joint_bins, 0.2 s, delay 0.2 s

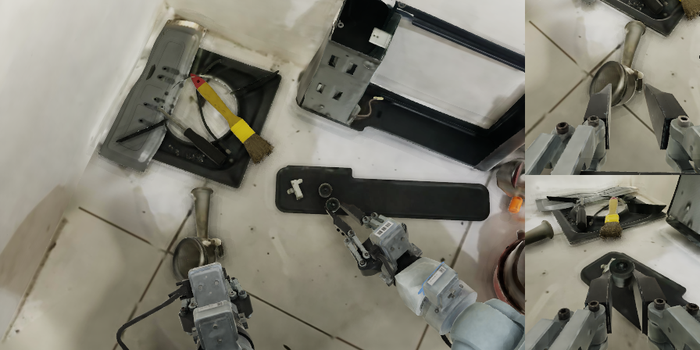R joints -57 54 -38 68 29 31 6, 373 -65 63, 70 62 -36, 67 -75 3, 18. L joints 78 -60 27 -108 -48 0 -70, 273 124 125, 65 17 -74, 25 -97 0, 28. Camera 107 50 1188, 27 -1 -96, -2 -100 0

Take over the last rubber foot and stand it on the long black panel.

127 132 130 124 130 129 132 0 128 128 128 128 128 128 128 71
